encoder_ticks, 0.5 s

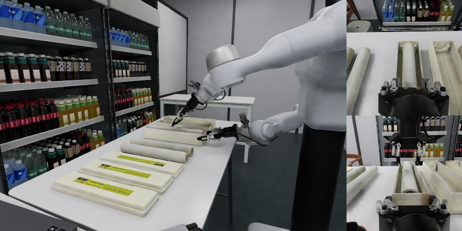R joints -67 70 -16 102 21 -2 50, 478 -72 32, 96 -4 -26, -4 -100 0, 79. L joints -10 -78 63 -85 -117 7 -74, 608 -77 85, 64 -3 -77, -5 -100 0, 53. Camera 250 886 353, 35 -91 -21, -93 -36 -1
1283,2846,1869,3210,2282,2030,2612,79,1935,1161,2764,1085,715,2127,1210,53

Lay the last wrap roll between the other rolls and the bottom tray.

1283,2846,1869,3210,2282,2030,2612,39,1950,1151,2798,1115,727,2102,1243,53
